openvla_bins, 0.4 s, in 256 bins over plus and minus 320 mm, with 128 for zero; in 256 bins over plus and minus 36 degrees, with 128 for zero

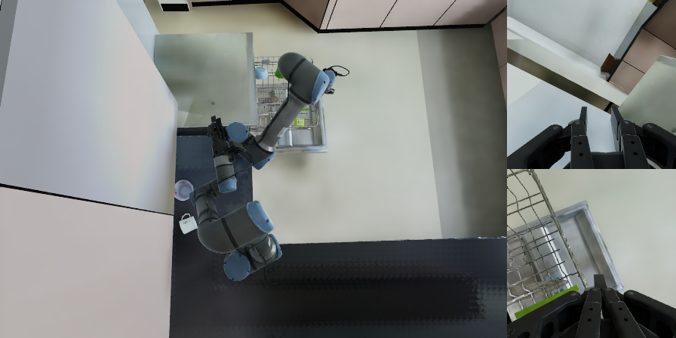R 435 -483 1862, 14 -1 99, 93 33 -13, 0. L -164 -216 1307, -18 -96 21, 49 10 87, 32. Camera 2418, 0 -20 -98

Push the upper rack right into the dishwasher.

131 131 139 120 108 187 0 128 128 128 128 128 128 93
